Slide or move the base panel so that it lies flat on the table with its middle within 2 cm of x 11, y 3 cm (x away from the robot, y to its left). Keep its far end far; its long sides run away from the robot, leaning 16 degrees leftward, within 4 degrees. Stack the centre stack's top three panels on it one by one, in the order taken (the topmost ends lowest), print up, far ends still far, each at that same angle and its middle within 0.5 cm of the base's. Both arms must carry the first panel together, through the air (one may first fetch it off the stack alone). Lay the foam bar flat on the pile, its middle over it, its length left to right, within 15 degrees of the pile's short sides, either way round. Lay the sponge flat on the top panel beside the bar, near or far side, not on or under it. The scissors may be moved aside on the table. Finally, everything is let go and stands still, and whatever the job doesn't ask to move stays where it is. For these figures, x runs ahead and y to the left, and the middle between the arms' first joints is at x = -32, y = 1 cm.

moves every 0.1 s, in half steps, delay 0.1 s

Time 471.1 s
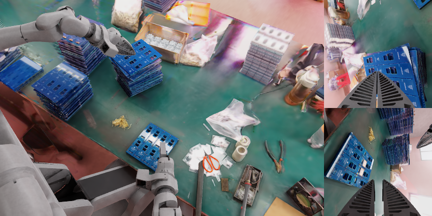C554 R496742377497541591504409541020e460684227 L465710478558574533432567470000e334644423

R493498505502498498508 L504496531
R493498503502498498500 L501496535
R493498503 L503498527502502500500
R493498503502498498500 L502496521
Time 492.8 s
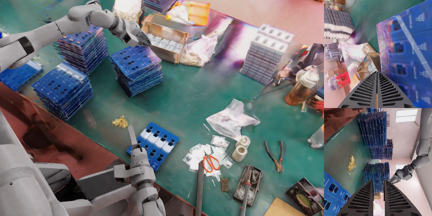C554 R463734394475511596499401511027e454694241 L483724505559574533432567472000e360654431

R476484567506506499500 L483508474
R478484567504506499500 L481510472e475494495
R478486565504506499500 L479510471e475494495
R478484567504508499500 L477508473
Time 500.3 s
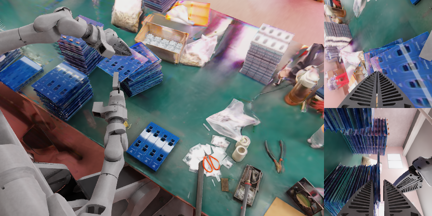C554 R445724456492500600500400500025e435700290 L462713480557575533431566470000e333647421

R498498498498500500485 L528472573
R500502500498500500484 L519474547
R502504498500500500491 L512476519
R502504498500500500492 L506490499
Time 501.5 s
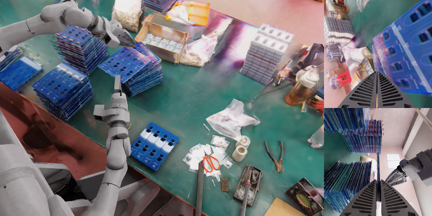C554 R449717446491500600500400499009e437702279 L466710489558574533432567471000e338646425

R527504436 L498510500
R524506435498496500492 L498512500
R524504433500496500492 L498512500
R524502435500496500492 L500512500
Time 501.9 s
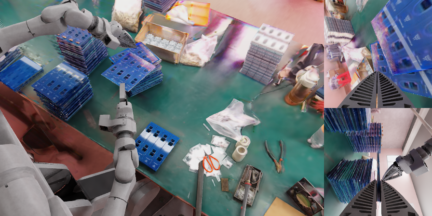C554 R456718433489500599500400500009e441702268 L466712489558574533432567471000e338647424

R524502435500494500492 L500508500
R526500434
R525502438
R521502437498496500492
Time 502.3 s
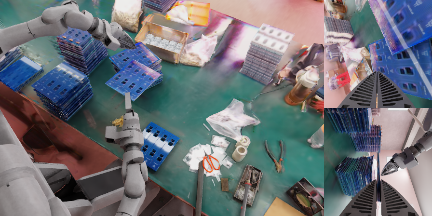C554 R462718421487500599500400500009e445701259 L465713489558574533431567471000e338647424

R524504433500494500492
R524504435
R523512437498494500492
R522516435498494500492
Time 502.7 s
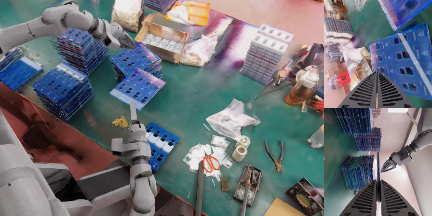C554 R467719409484500599500400500009e449698250 L466713489558574533431567471000e338647424

R523518439
R523528439496496501492
R525534438495496503492
R522532445495498503492
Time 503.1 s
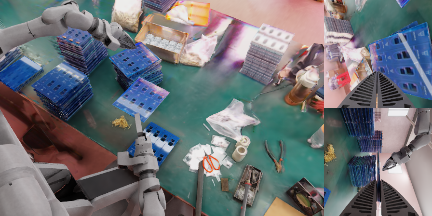C554 R473723397481501598500400501009e453695243 L466713489558574533431567471000e338647424

R519538449493498505492
R519544447491500506492
R519540455491500504492
R515546458493500505492
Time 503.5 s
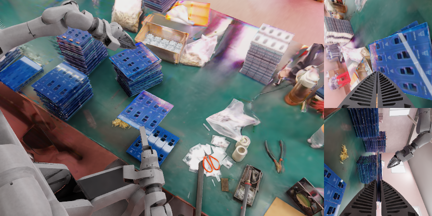C554 R476731387481506598503400506009e456692239 L466713489558574533431567471000e338647424

R519552459493500505492
R514548464493498505492
R511550466491498504492
R515548466491498502492
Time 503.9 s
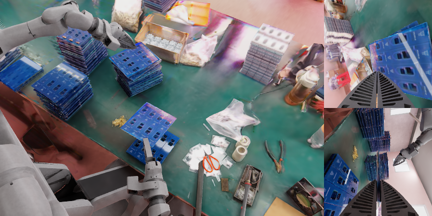C554 R480740380481509598508401511009e457691237 L466713489558574533431567471000e338647424

R513546468493498503492
R508526481
R507522485498500502492
R505522485496500501492
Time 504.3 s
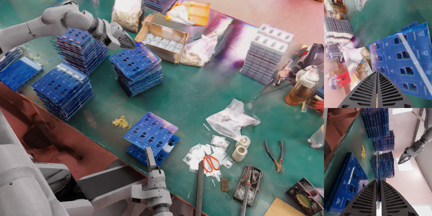C554 R482747375481512597510401514009e459691238 L466713489558574533431567471000e338647424

R505524485
R505520487
R504516491498498502492
R504512493
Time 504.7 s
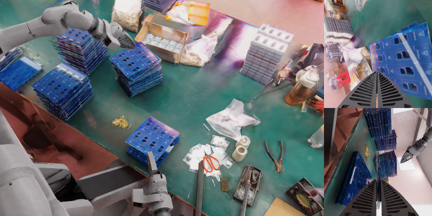C554 R483751372481514597511402516009e459691238 L466713489558574533431567471000e338647424

R503508495
R501508494
R501508494498498500492
R501508494
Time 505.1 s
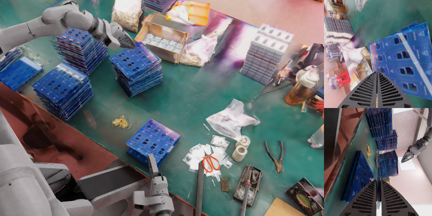C554 R484753371480514597511402516009e460691239 L466713489558574533431567471000e338647424

R501508496
R498504498
hold
hold
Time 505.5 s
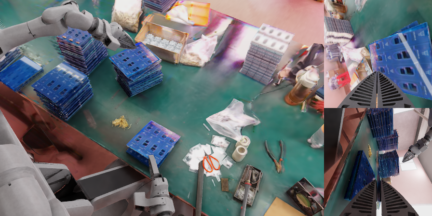C554 R484754370480515597511402517009e461691239 L466713489558574533431567471000e338647424

hold
R496506501
R492510500
R496514501
R500514502
R504510503
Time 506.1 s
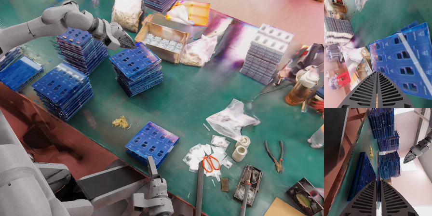C554 R483756370479515597511402517009e460692240 L466713489558574533431567471000e338647424

R504506503
R502504500498502500522
R502502500498502500522
R502498500500500500540
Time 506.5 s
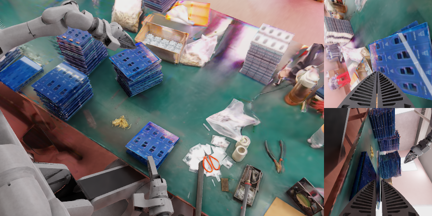C554 R483757370479515597511402518027e460692241 L466713489558574533431567471000e338647424

R506496501500500500526
R499498494500500500514
R491500486
R486498479
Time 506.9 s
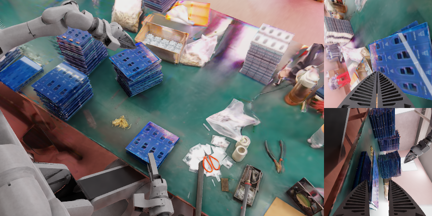C554 R482756369479515597511402517052e460692239 L466713489558574533431567471000e338647424

R486500477
R486500477
R486500477
R482488470498502500496
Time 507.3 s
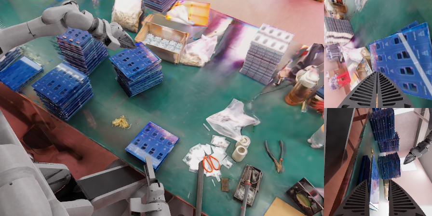C554 R480756365479515597512402517053e458689235 L466713489558574533431567471000e338647424

R477478465498502500495
R481470476499500496490
R490462488498498491494
R497454495498498489491
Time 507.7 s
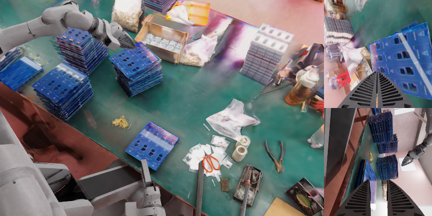C554 R478749361480515597508402517041e457685227 L466713489558574533431567471000e338647424

R495454497498498489494
R495456497500498492490
R495456497500498492494
R496476497499500494500
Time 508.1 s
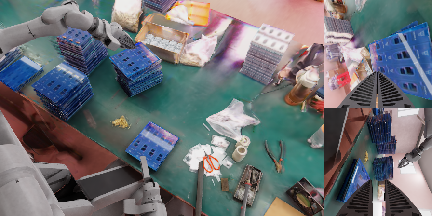C554 R478739361480517597500401517028e457680222 L466713489558574533431567471000e338647424

R495494497
hold
hold
hold
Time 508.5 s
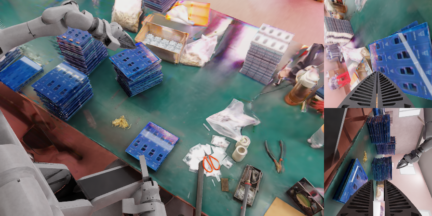C554 R477738360480517597500401517028e457678220 L466713489558574533431567471000e338647424

hold
hold
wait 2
R490496529
R480492557502502500500
